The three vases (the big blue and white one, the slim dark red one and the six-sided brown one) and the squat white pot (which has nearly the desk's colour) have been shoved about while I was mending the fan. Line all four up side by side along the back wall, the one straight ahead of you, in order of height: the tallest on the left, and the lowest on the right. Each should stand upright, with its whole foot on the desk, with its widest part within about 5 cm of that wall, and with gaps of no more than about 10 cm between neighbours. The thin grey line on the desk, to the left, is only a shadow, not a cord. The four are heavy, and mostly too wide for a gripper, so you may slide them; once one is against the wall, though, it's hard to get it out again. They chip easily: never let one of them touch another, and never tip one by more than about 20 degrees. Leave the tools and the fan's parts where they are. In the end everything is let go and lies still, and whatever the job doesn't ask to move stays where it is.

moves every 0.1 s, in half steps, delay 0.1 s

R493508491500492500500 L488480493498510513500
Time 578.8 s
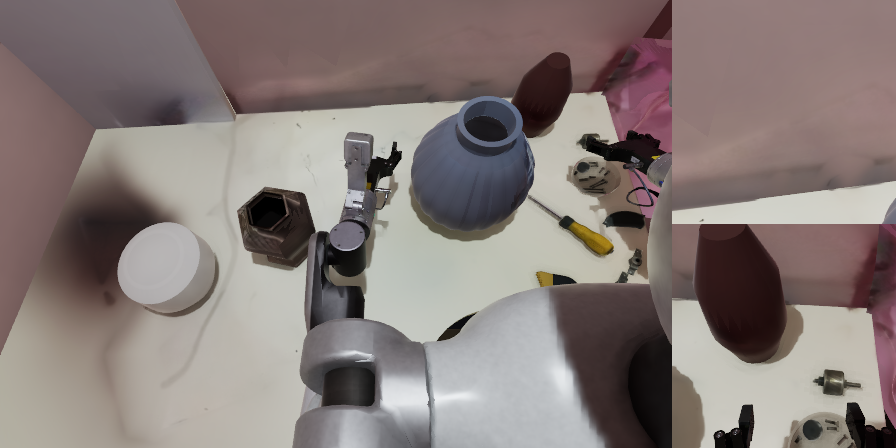C566 R615673365491557582599501510070e635665239 L504669368521524595598497479070e480662228

R485514483502482499500 L476462488493520525500
R483522476499478498500 L463450488494524531500
R482524472497478497500 L463452488497524532500
R482522472497478497500 L457460487495524533500
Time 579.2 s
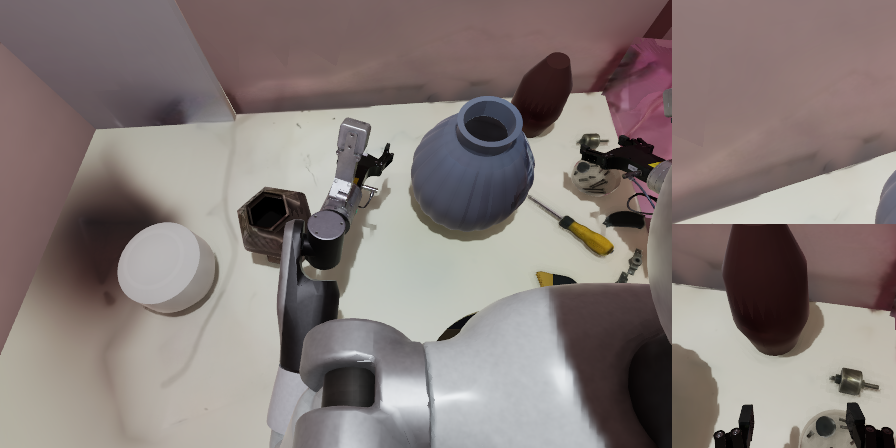C566 R612675363482556581598501521070e640662236 L500664366528532590594509467070e470660230

R480522472497476497500e560462485 L457462487492524531500
R479522471497476497500e559460489 L451466489495524533500
R481522470497476497500 L451468489495524533500
R479522469495476497500 L447478488493524533500
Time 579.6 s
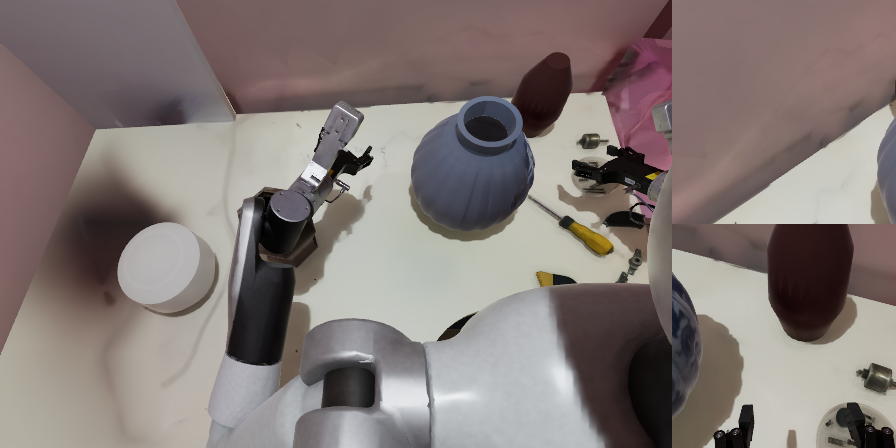C566 R606678357468557576592500539070e652655233 L491656362537545582580529448070e450649235

R481522470495478495500 L444482487492524531500
R482520472497478497500 L442486485492524531500
R480520474497478497500 L440488488492522531500
R483520476495482495500 L438490488493522533500
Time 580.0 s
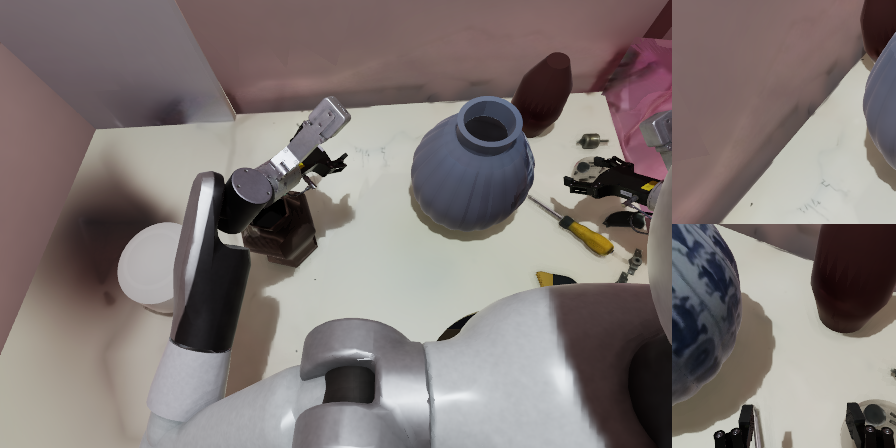C566 R602682351457559568584499554070e659649232 L481652359540558572561541433070e436634238

R481516478495482497500 L438492486493524533500
R481512483498482499500 L438496486492524531500
R483512484499484496500 L437498489492522531500
R484510486499486496500 L437498489492522531500
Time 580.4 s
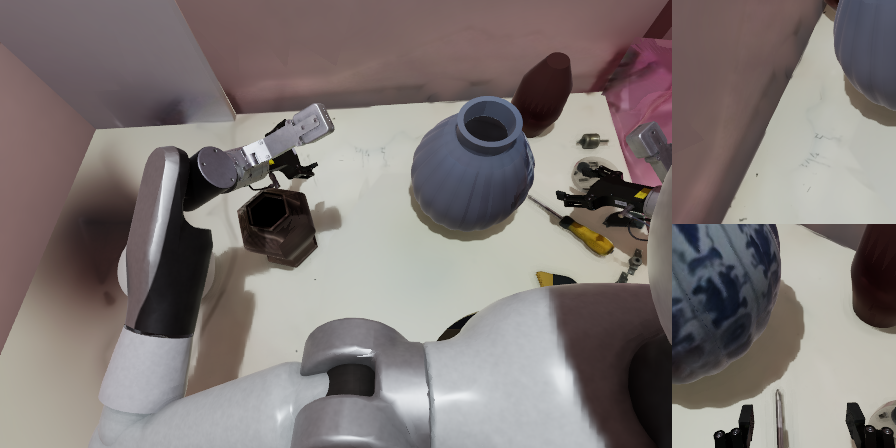C566 R598685347449562560576500564070e663645234 L469651356537570561537549421070e430623240

R484508488498486499500 L437498489492524529500
R485506490498488499500 L435502489492522529500
R487506489499490498500 L435504489492522531500e486450510
R485504490499490498500 L437504491492524531500e487450512
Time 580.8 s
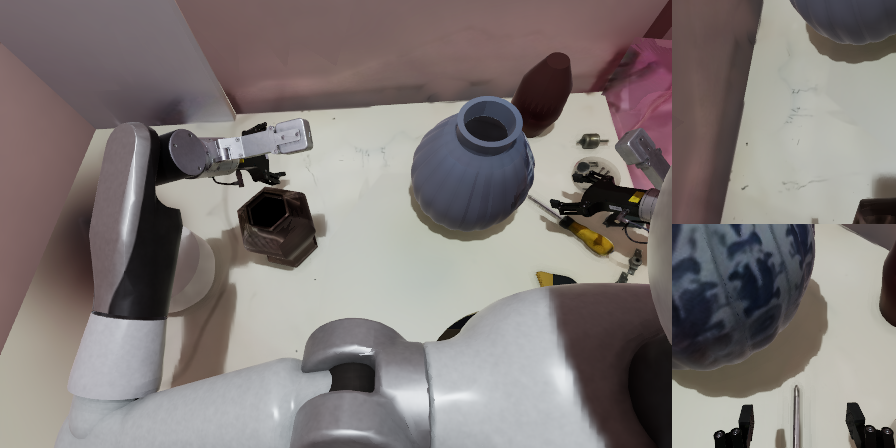C566 R594686344445563555570499571070e665643236 L456651353530580551512550414070e427615243

R487504491499492498500 L437508489492524531500
R493502498 L463504494494512516500
R495502497500496500500 L468504497496510514500
R493500496 L463506494495514518500
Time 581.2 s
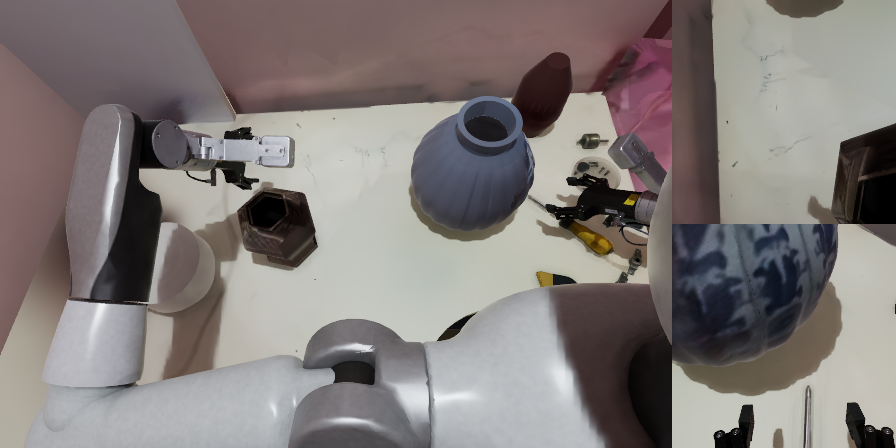C566 R592687342443564552567499574070e666643237 L446652352522587544491547412070e425608245

R495502495500496500500 L461504494495514518500e496474507
R495500497 L479502498497508511500e497476503
R498500499 L481504497496506509500
R498502499500498500500 L480506495496508509500
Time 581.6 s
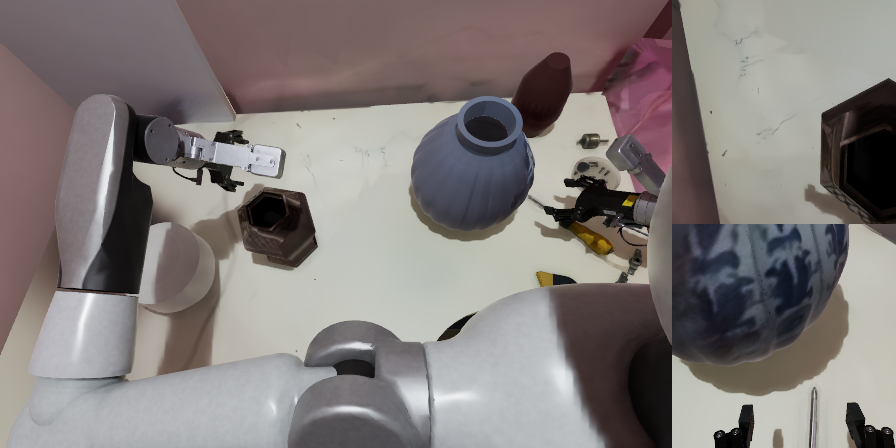C566 R591687342442564551565499576070e666642238 L440653351516590540479543412070e424604246

R495502497 L481502497498508509500
R498500499499498498500 L483502499498506509500
R498500499 L483502499498506509500
R496500499500498500500 L485502498498506509500
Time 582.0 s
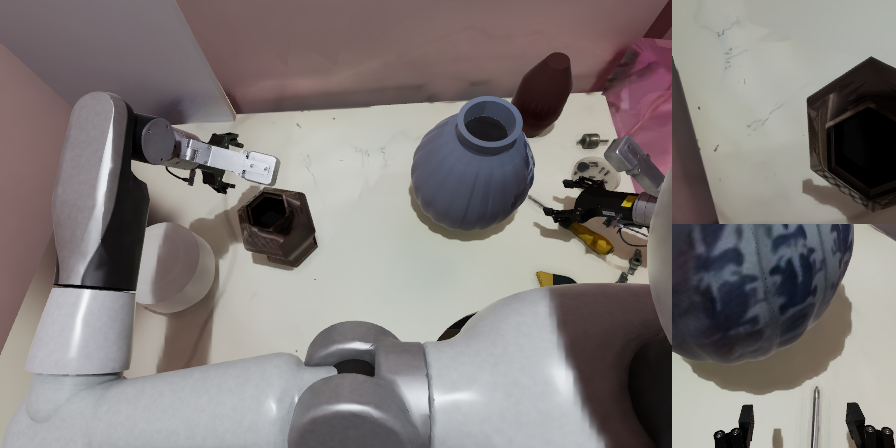C566 R590688341442564550565499576070e666642238 L437653350513592538472540413070e424603247

R495500497 L485502498498506507500
L489502499497504505500e499484502
L494502500e499486502
hold
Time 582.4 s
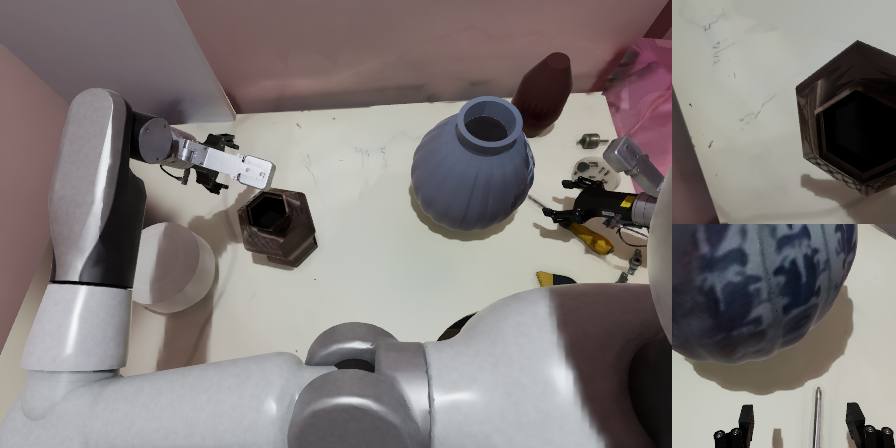C566 R590688341441564549564499577070e666642238 L434654350510592537468538413070e424602248

hold
hold
hold
R476508490500484500500
R453514480498470499500
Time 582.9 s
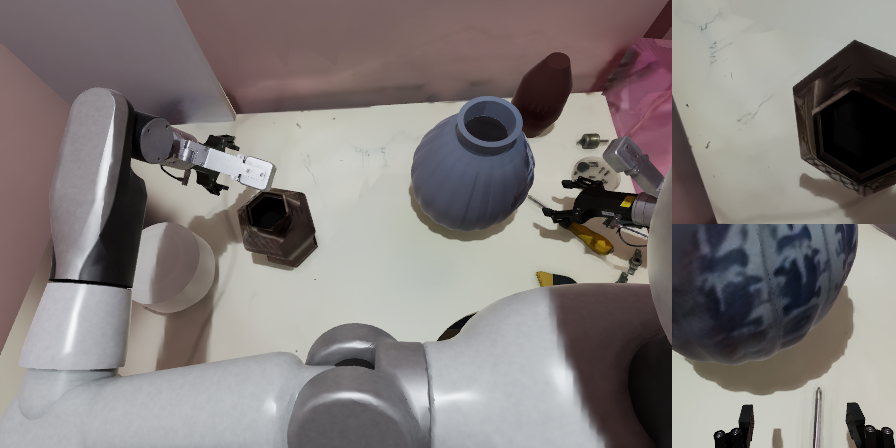C566 R589688340440564548562499578070e666643239 L434654350510593536467537413070e424601248

R449514496498476499500
R448506515499484498500
R452500522502492499500
R460494526
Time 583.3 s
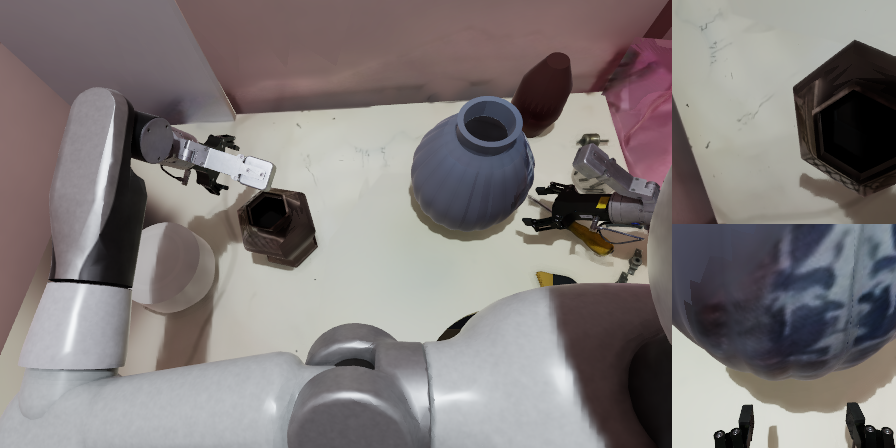C566 R578691339434566537549500587070e664645247 L434654350510593536467537413070e424601248

R461498524
R461498525501500502500
R451494533501496504500
R443490541504494505500
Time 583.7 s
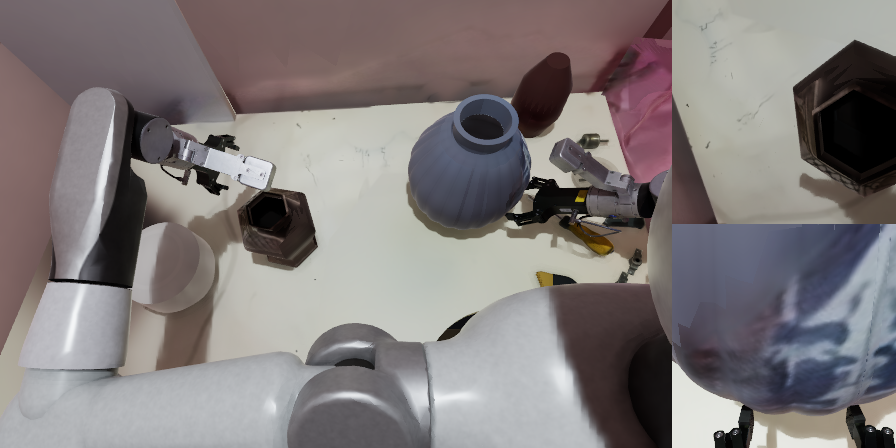C566 R571692343434566536548500588070e659650254 L434654350510593536467537413070e424601248

R436486545504492505500
R433486544501492504500
R433486544501492504500
R433486542504492505500
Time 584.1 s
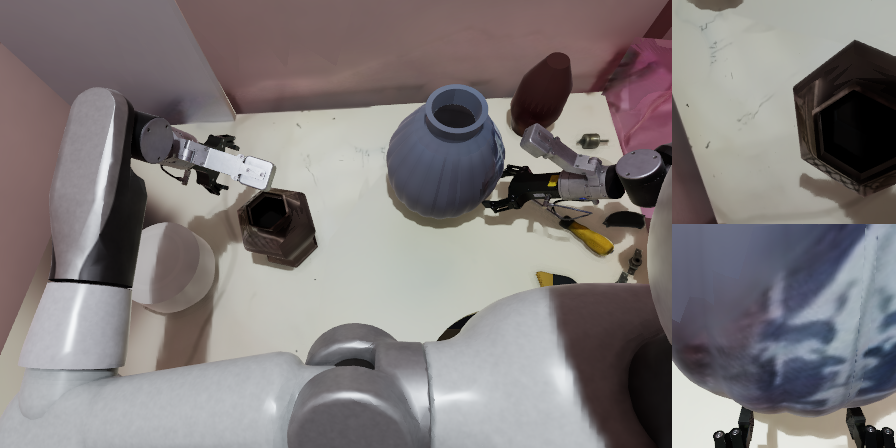C566 R560692351431565533544501590071e651654265 L434654350510593536467537413070e424601248

R432488540503492503500
R430488539503494503500
R427486537503494503500
R429486535503494503500
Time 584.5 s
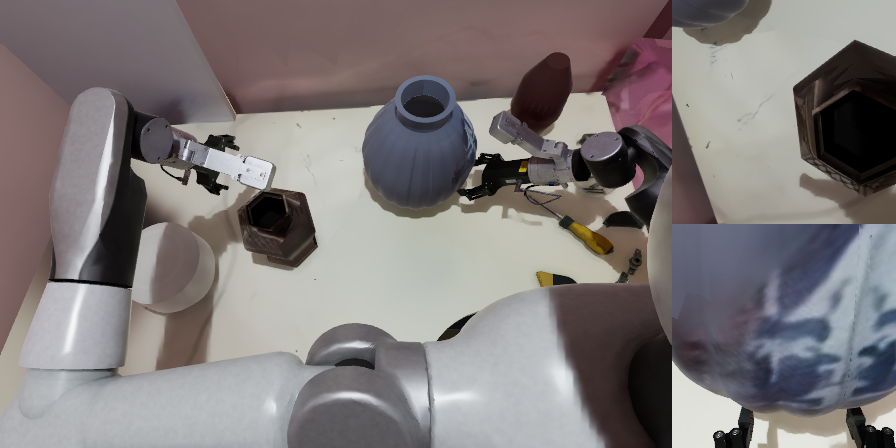C566 R547692359430564530540501592071e642655275 L434654350510593536467537413070e424601248

R429486535504496505500
R427488535504496505500
R426488533505496505500
R426486533505496505500
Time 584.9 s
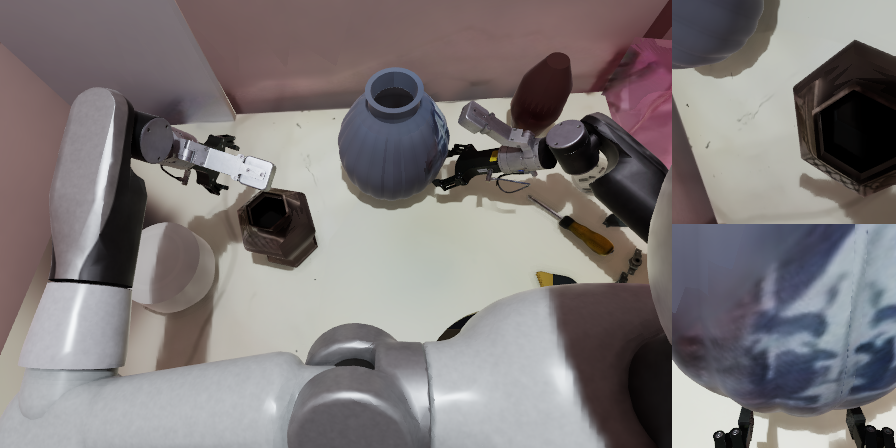C566 R535692365428563529538500593071e631655284 L434654350510593536467537413070e424601248

R426486531505494505500
R428486531507492504500
R428486531507492504500
R426486531507492504500
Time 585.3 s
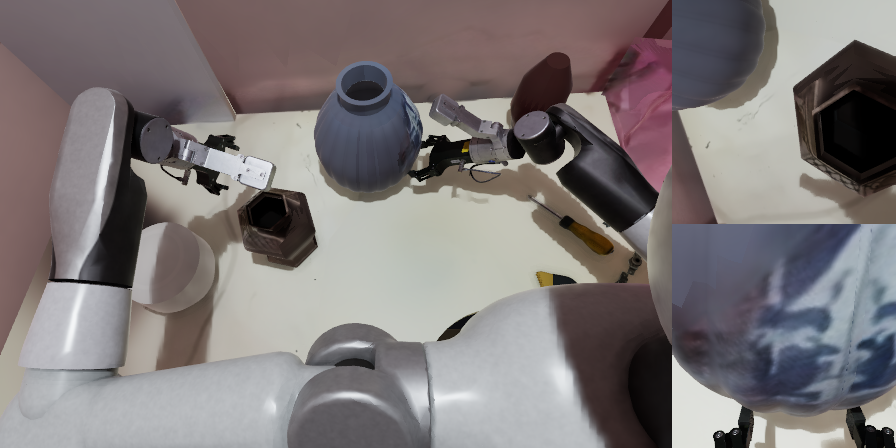C566 R522692372426561529534497594071e620653291 L434654350510593536467537413070e424601248

R425486530510492506500
R425486528512492505500
R427488521510492506500
R430486518510492507500e452468528
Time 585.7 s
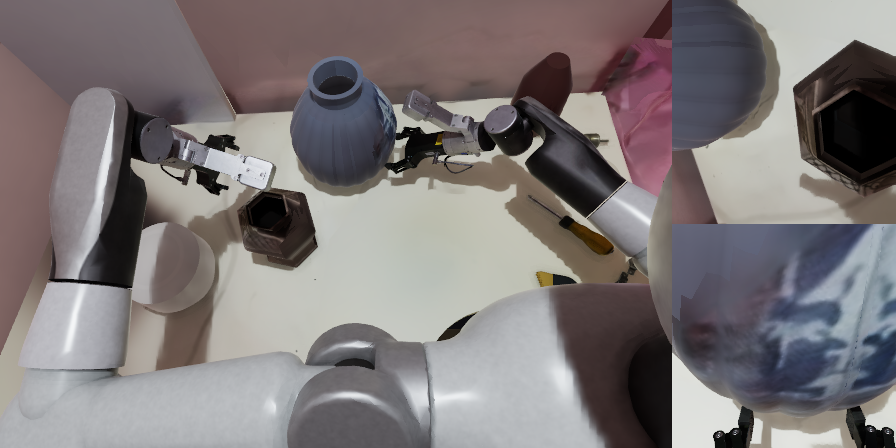C566 R509692378423557529530492595071e609649297 L434654350510593536467537413070e424601248

R433486515512496507500e458472522
R439488513512498505500
R444488508510500506500
R447488503510502506500
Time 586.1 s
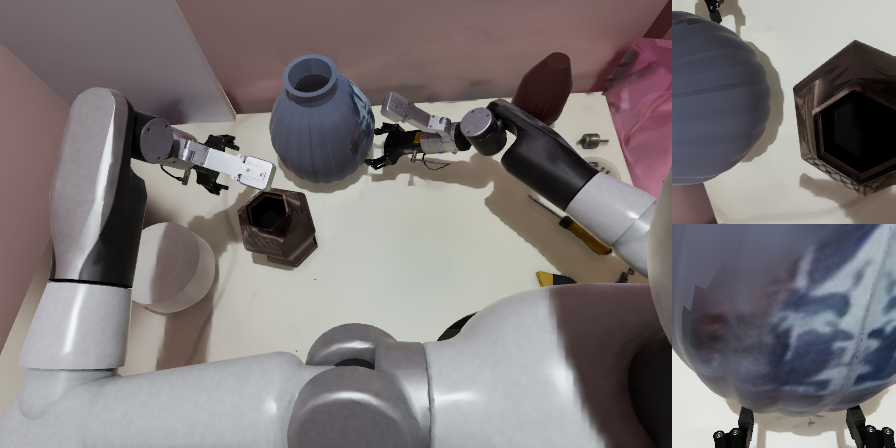C566 R498692381421552532529486595071e601645300 L434654350510593536467537413070e424601248

R462488498507500504500
R465490495505502505500
R468492497507504504500
R469492494505504505500e491492505
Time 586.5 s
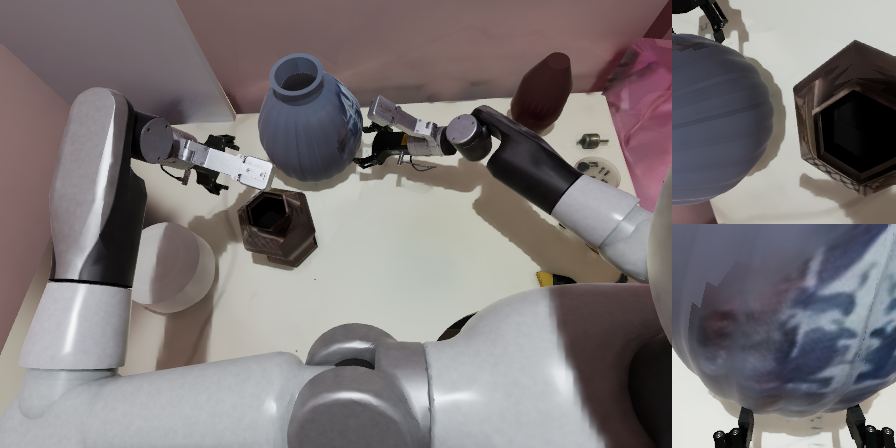C566 R491691382421549537531481593071e596644300 L434654350510593536467537413070e424601248

R473494493503502503500e496490507
R478494496506502500500
R476492496505504503500
R480490495
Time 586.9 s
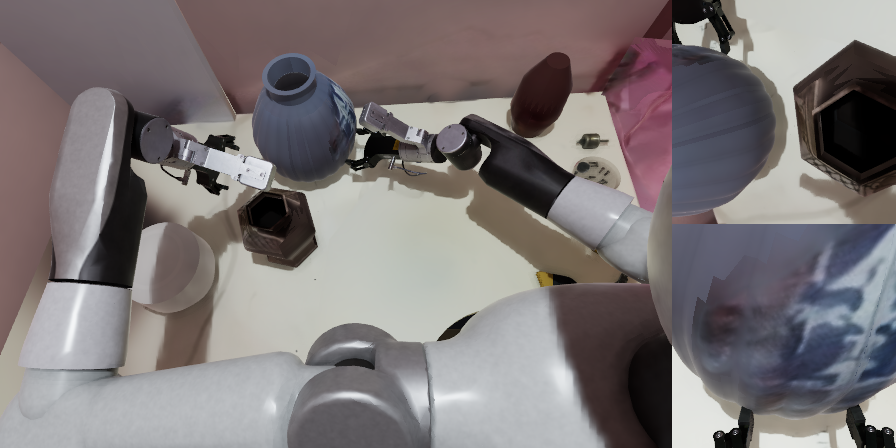C566 R488692382422547540535480592071e595643300 L434654350510593536467537413070e424601248

R482488497504500501500
R478488496505504503500
R476488494507504502500
R482488497
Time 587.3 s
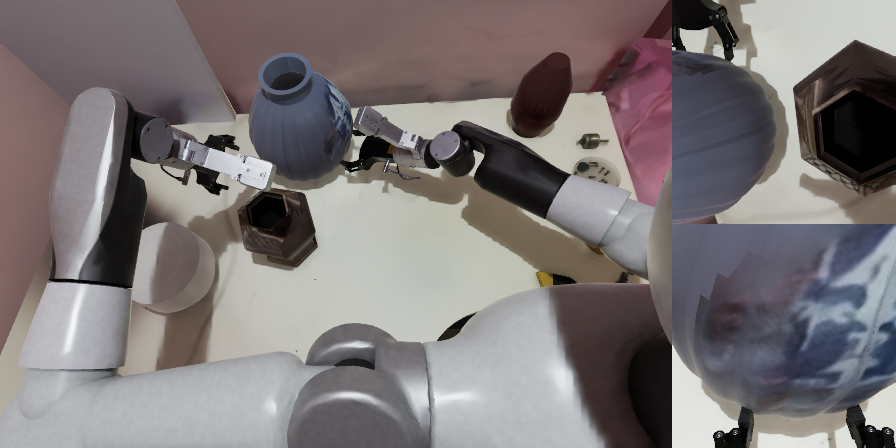C566 R485692381423546544539478590071e595642301 L434654350510593536467537413070e424601248

R489486497
R491486496
R491488496
R491488496
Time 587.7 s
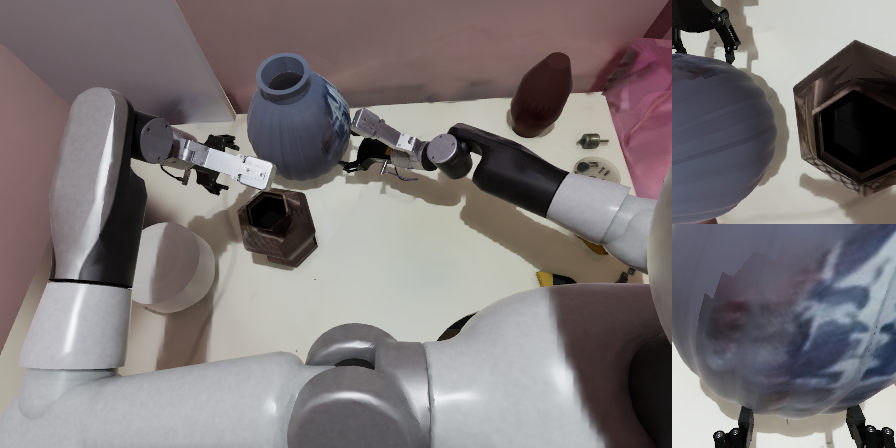C566 R485692381423545545539477589071e595640302 L434654350510593536467537413070e424601248

R491488496
R491490498
R493494498
R493494498
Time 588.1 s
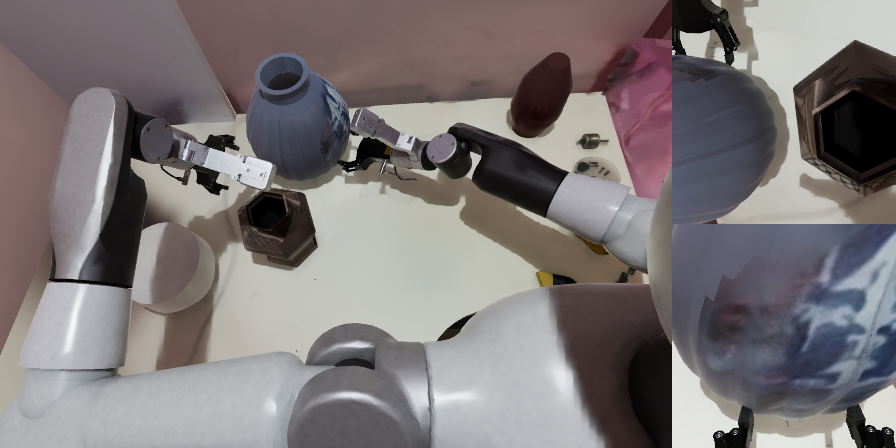C566 R484691381423545545539477589071e596640302 L434654350510593536467537413070e424601248

R495494497
R495494497
R520494490
R547494483
R571506486496500499500
R583514493495500497500
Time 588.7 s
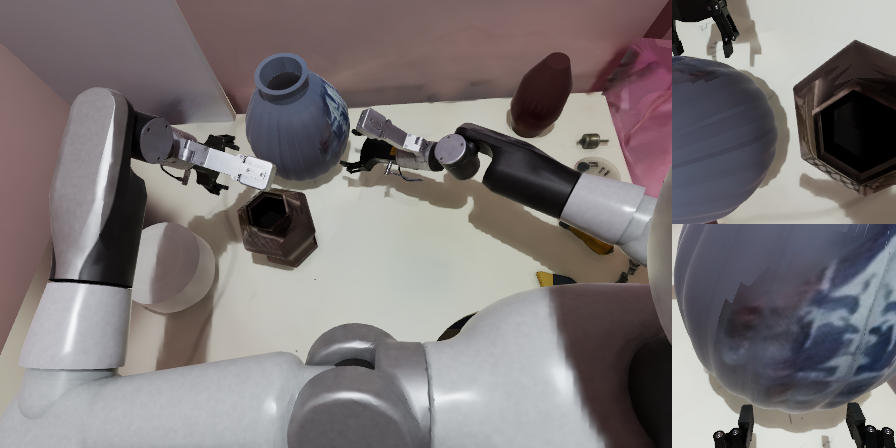C566 R488688378421543544537477590071e603642303 L434654350510593536467537413070e424601248

R584510495495500497500
R584510495495502495500
R584510497495504495500
R584510495495502497500
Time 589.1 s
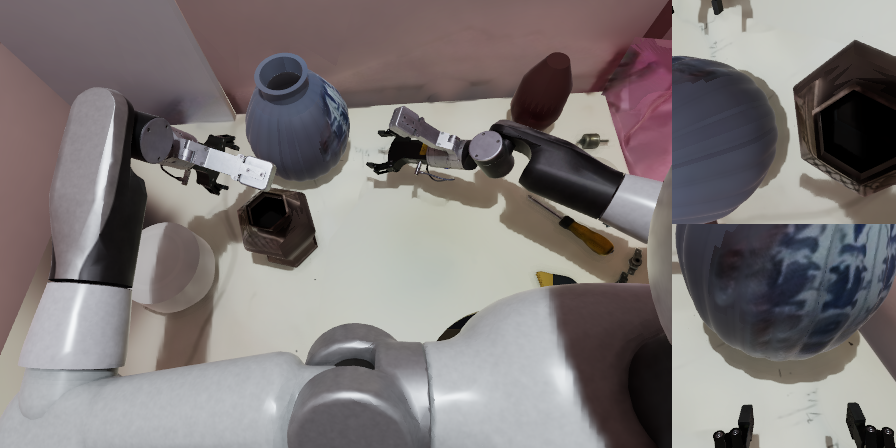C566 R503688376421545542536479591071e618643301 L434654350510593536467537413070e424601248

R584510495495502495500
R584510497495504495500
R582510497495504495500
R584514495495504495500
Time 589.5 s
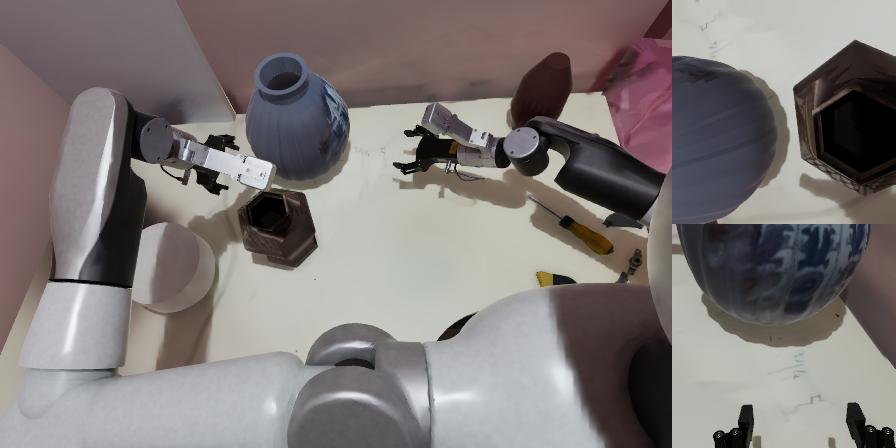C566 R517687375422548541536481591071e630643298 L434654350510593536467537413070e424601248

R582512495496504495500
R584512495494506493500
R583512493494506493500
R583512493495506495500
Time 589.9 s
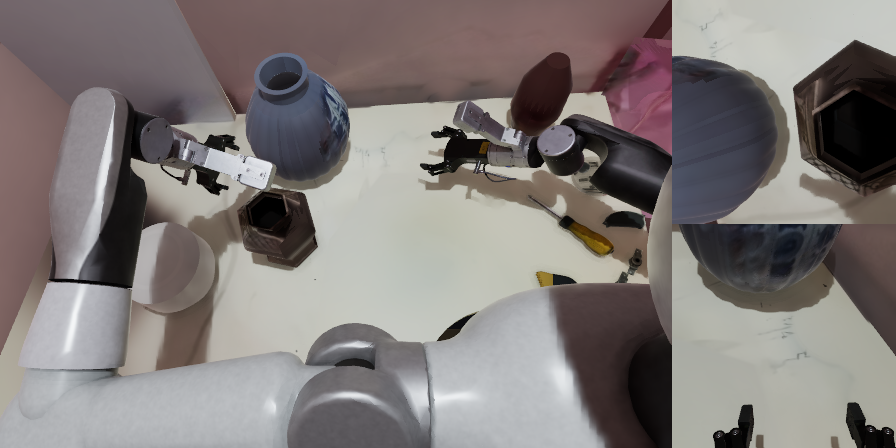C566 R532687373424551541537482591071e642641294 L434654350510593536467537413070e424601248

R583514491494506493500
R583514491494506493500
R581512492494504493500
R583514491494506493500
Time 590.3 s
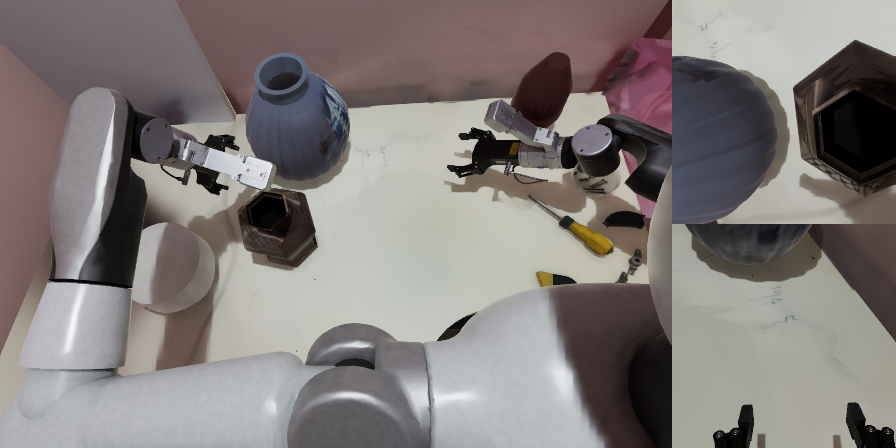C566 R547688371426554541539484591071e651638289 L434654350510593536467537413070e424601248

R583510493496506495500
R583510491496506493500
R583508491494506493500
R582506489494506493500
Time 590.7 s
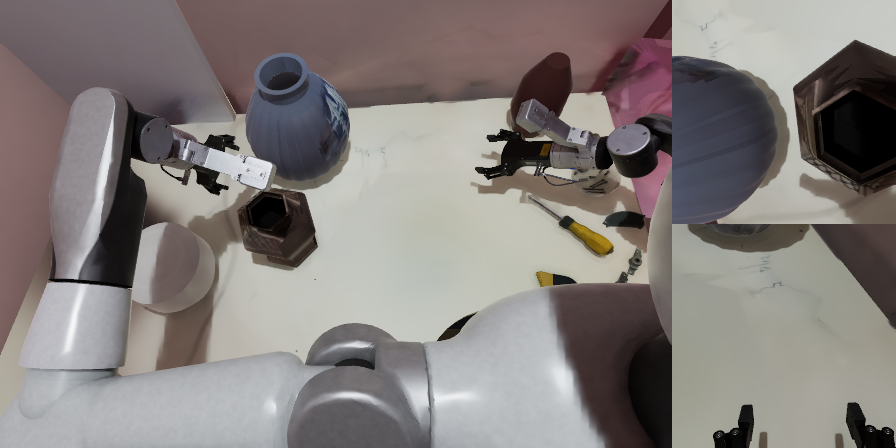C566 R561688369429557541540485590071e660634283 L434654350510593536467537413070e424601248

R583506493496506493500
R583504493496506493500e531484462
R583502493494508493500e529484463
R581502494494508493500
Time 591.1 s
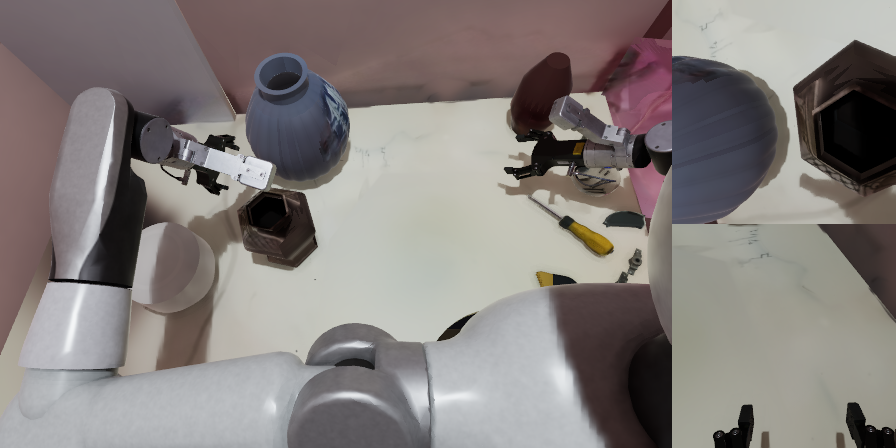C566 R576687367432561542542486589071e667629277 L434654350510593536467537413070e424601248

R582502497496506493500
R581500500496506493500
R579502507496506493500
R576502512496506495500
